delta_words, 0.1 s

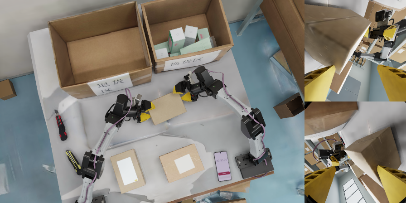R 144 1420 313, -84 51 -21, 54 82 -19, 94. L -10 1425 221, 95 30 4, 26 -90 35, 94. Camera 1568, 0 98 19, 100 0 0

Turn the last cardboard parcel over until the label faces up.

R left 12 down 25 near 15 tipnear 8 ccw 3 L right 2 down 14 away 3 tipnear 3 cw 3 tipright 1
